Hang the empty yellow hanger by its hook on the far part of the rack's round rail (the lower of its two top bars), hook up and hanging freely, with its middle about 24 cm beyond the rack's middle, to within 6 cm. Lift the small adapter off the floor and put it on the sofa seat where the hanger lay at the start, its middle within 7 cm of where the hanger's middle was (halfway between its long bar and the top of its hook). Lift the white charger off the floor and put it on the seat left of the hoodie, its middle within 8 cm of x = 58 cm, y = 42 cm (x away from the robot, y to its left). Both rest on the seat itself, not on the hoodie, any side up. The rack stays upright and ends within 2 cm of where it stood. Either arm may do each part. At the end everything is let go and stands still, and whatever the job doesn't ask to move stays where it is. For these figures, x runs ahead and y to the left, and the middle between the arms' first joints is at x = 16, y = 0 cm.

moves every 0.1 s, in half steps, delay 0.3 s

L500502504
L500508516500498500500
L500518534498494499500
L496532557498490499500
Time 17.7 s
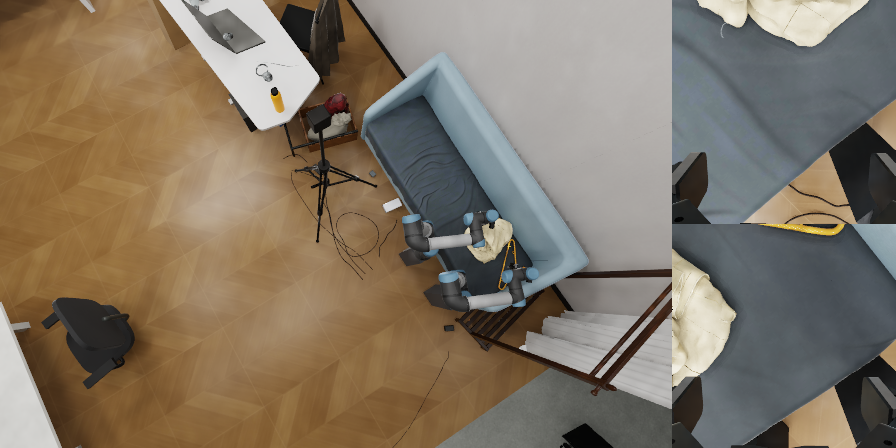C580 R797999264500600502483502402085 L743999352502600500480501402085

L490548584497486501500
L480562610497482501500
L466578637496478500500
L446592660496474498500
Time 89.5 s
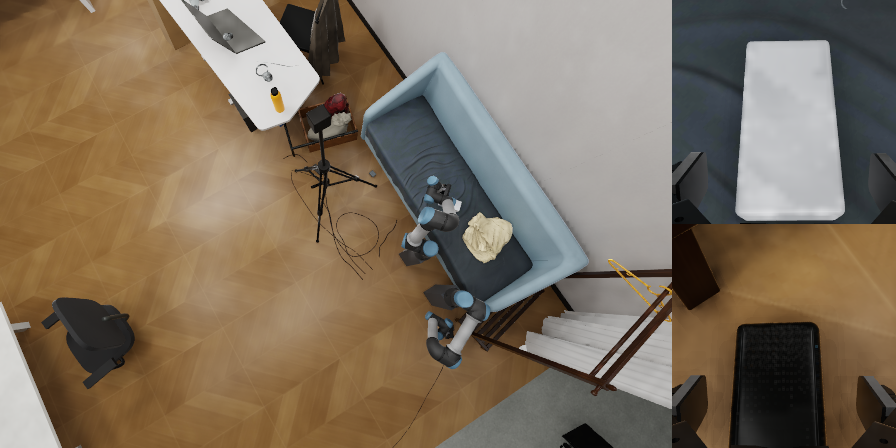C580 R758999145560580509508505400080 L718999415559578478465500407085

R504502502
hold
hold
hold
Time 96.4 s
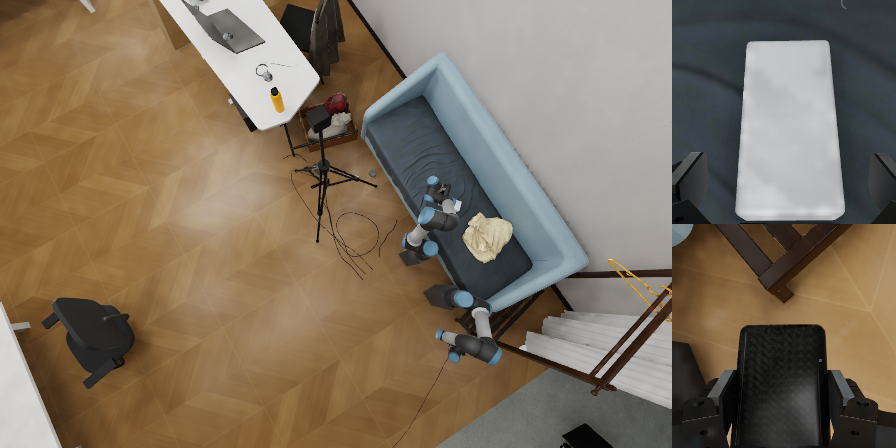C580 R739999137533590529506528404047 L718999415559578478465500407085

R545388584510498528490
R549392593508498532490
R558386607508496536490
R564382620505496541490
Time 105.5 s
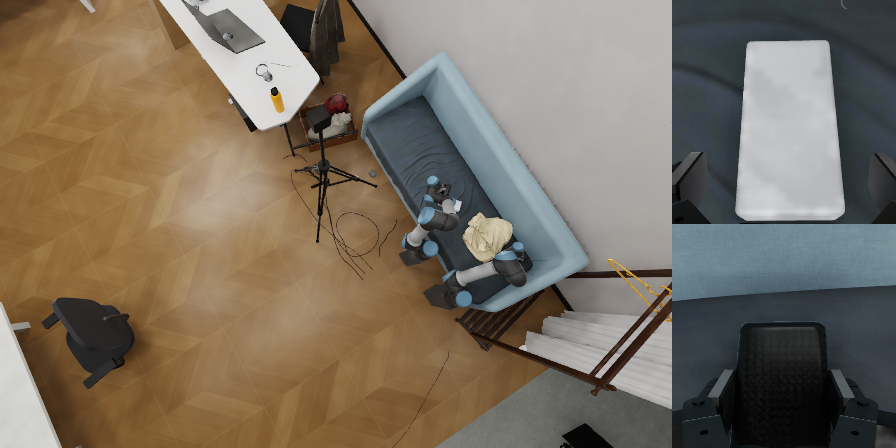C580 R862999278536580452416505446047 L718999415559578478465500407085

R500506500
R500500500
hold
hold
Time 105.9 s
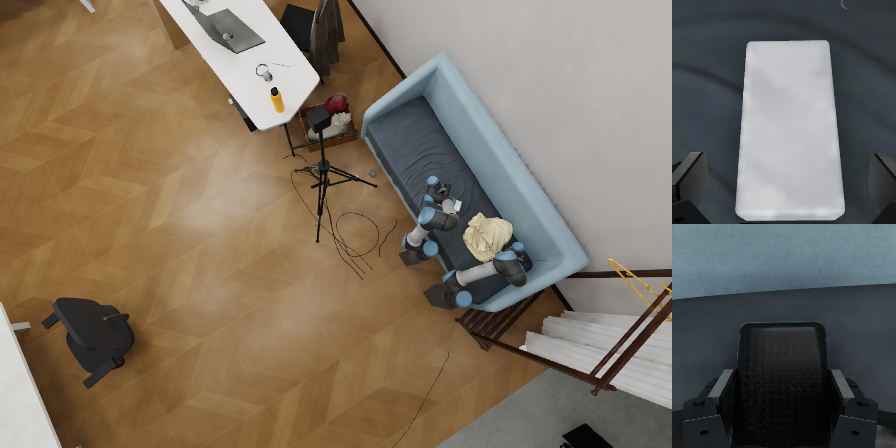C580 R862999278536580452416505446047 L718999415559578478465500407085

hold
R500500500500500500528
R500500500500500500528
R500500500500500500528
R500500500500500500528
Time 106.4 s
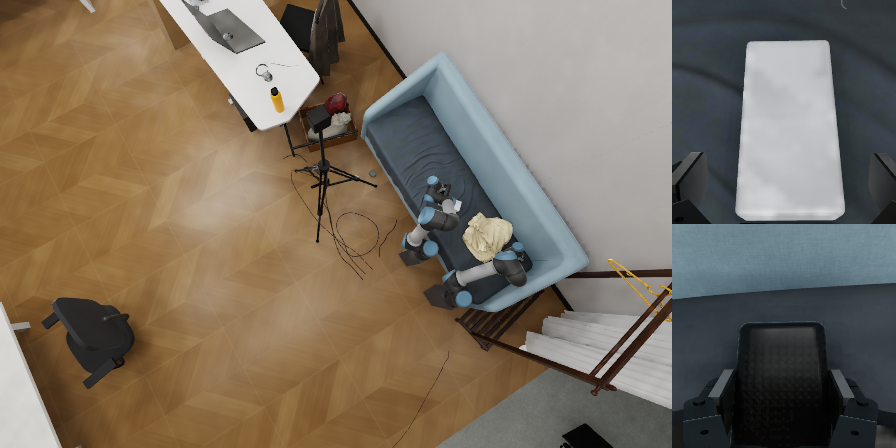C580 R862999278536580452416505446047 L718999415559578478465500407085

R500500500500500500526
R500500500500500500511
hold
hold
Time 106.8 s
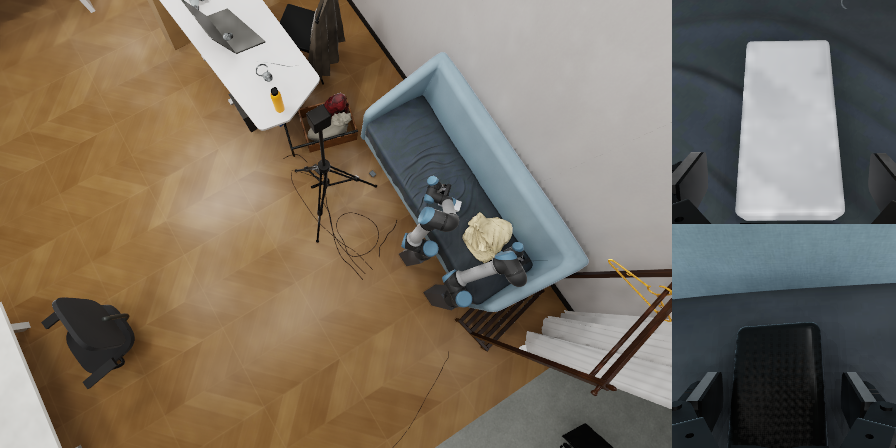C580 R862999278536580452416505446069 L718999415559578478465500407085

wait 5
R495492504
R493486508
R487472516500500500508
R483460523500500500508
R471436532500500500510
R459418537500500500510
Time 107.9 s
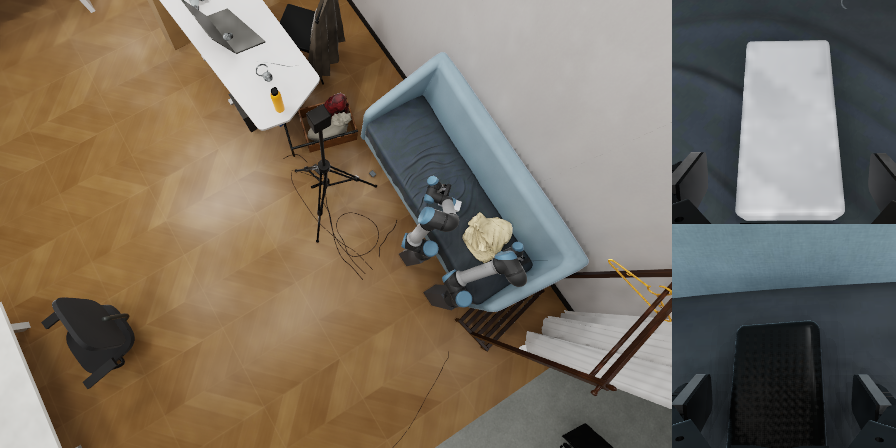C580 R862999279536580452416505446075 L718999415559578478465500407085

R447398542501500498505
R439384544
R431374547
R428370547
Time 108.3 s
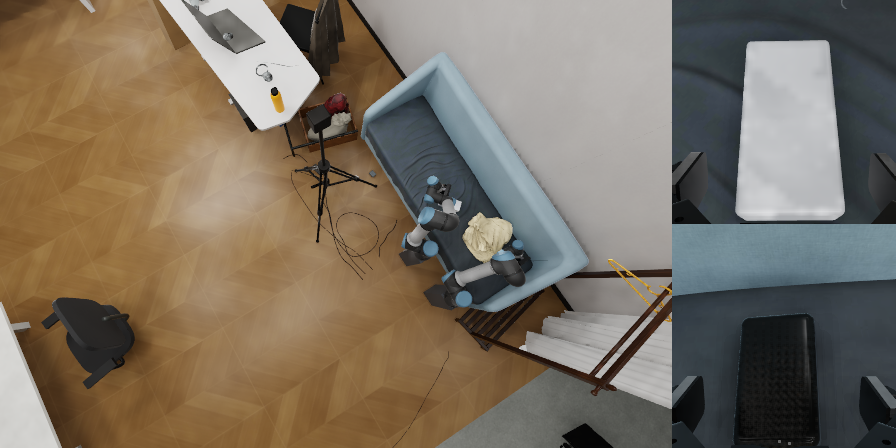C580 R859999282535580452416505446083 L718999415559578478465500407085

R444398535
R460428523
R477458513
R488476505
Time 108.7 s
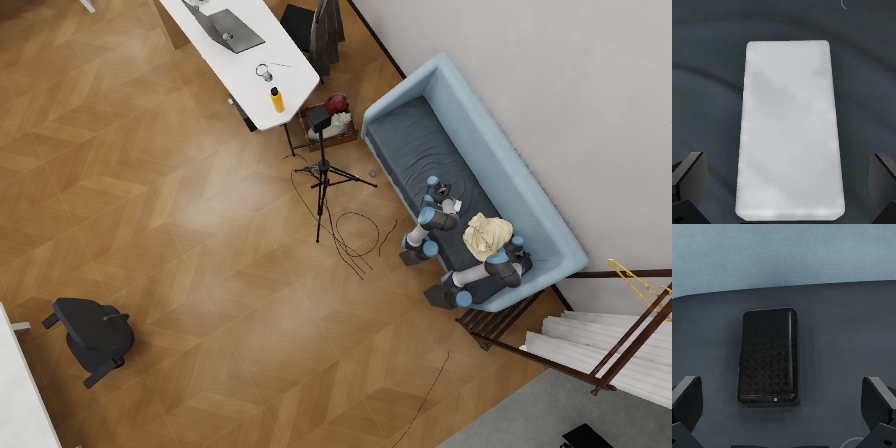C580 R852999288536580452416505446085 L718999415559578478465500407085

R495488502
hold
hold
R502504496
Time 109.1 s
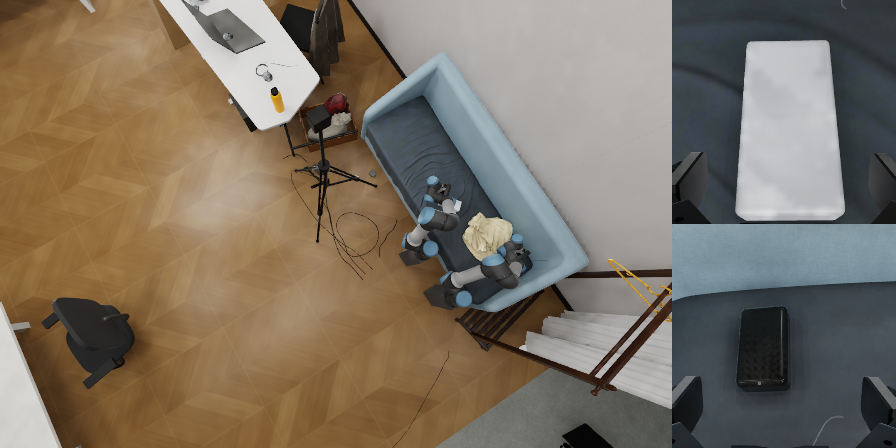C580 R848999290536580452416505446085 L718999415559578478465500407085

R502504496
R504504497
R504504497
R503504499
R503504499
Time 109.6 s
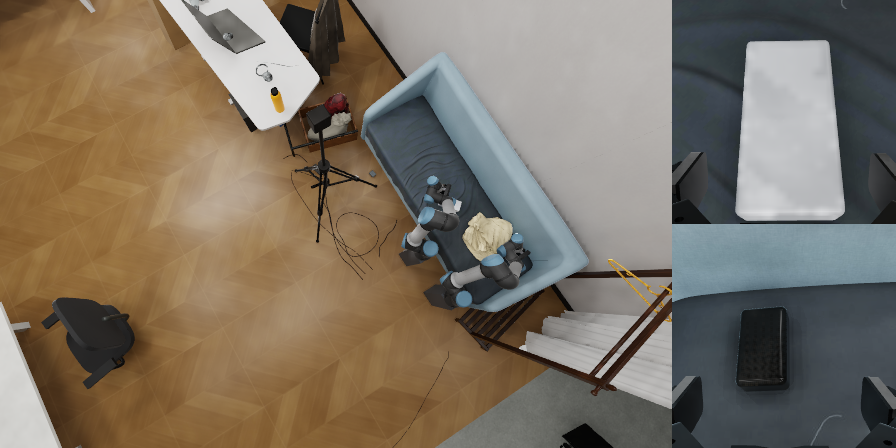C580 R847999290536580452416506446085 L718999415559578478465500407085

R503504499
R504504497
R504504497
R503504499
R501504498
R501504498
R501504498
R501504498
R501504498
R501504498
R501504498
R501504498
R501504498
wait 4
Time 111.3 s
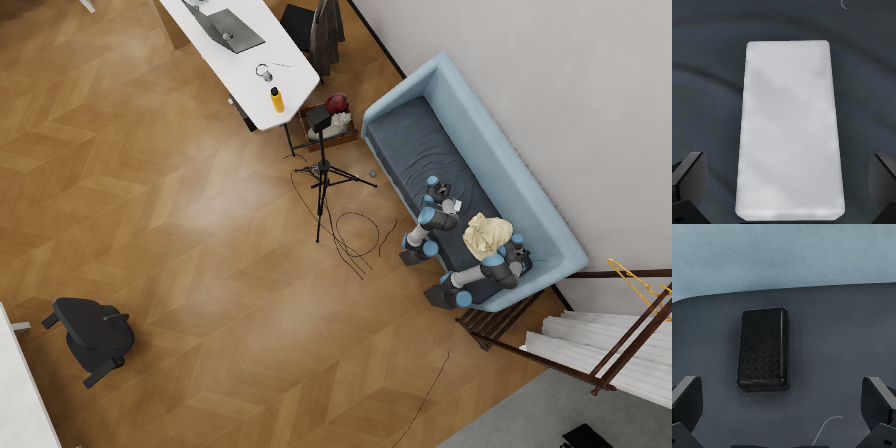C580 R848999290536580452416506446085 L718999415559578478465500407085

hold
hold
hold
hold
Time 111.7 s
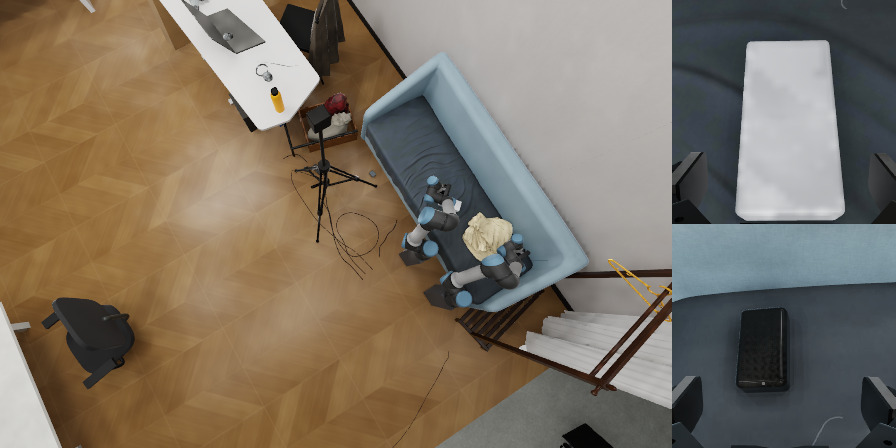C580 R848999290536580452416506446085 L718999415559578478465500407085

hold
hold
hold
hold
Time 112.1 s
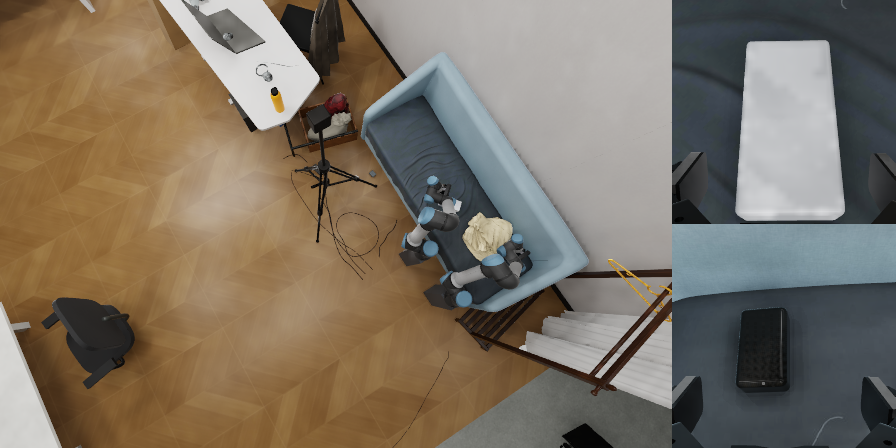C580 R848999290536580452416506446085 L718999415559578478465500407085

hold
hold
hold
hold
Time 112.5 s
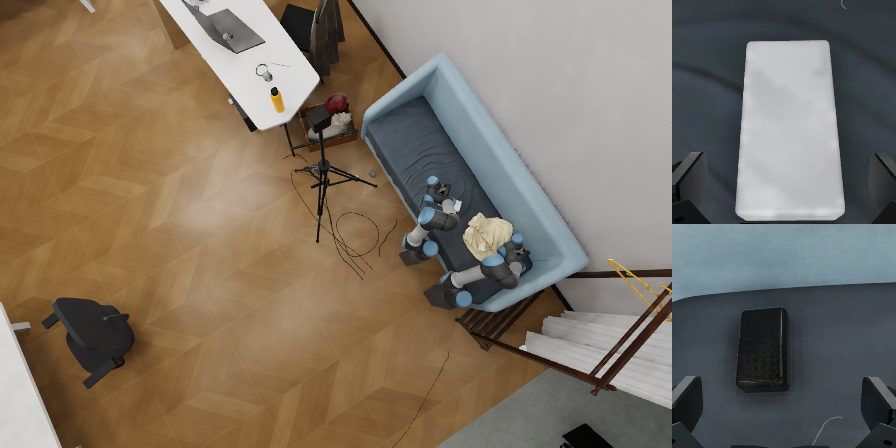C580 R848999290536580452416506446085 L718999415559578478465500407085

done
